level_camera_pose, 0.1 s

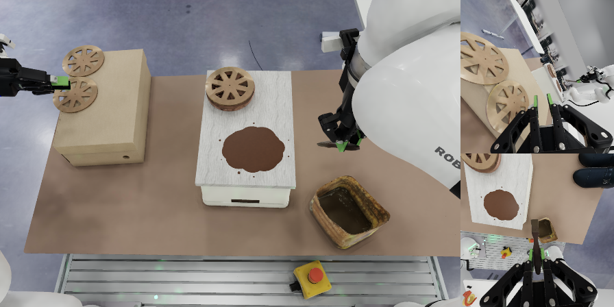R 187 528 302, 0 100 -2, 98 1 20, 20. L -462 671 577, 95 27 16, 31 -90 -32, 28. Camera 869, -4 88 47, 100 4 0
R547632326500600498598501520020 L385668394595527516531410468028

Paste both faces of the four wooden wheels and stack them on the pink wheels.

R547632326500600498598501520000 L376670394595528516532410469029
